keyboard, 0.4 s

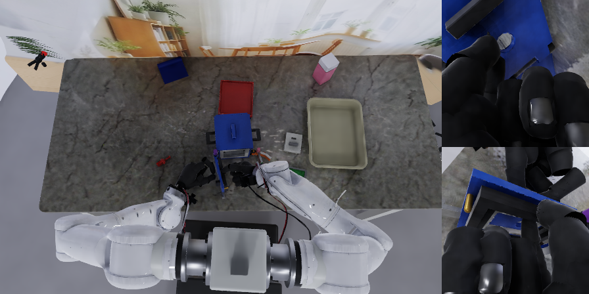R 4 1172 334, -94 5 34, -4 -100 4, 9, tips -2 -135 206, 2 -143 192, -25 -123 111, 3 -113 108, 6 -116 93. L -26 1186 327, 100 -2 6, -5 10 99, 0, tips 32 150 187, 32 149 173, -4 137 98, 19 125 96, 23 129 78. Camera 1277, 0 94 34, 100 0 0

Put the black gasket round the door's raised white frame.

R> a4 f3 s3 x9
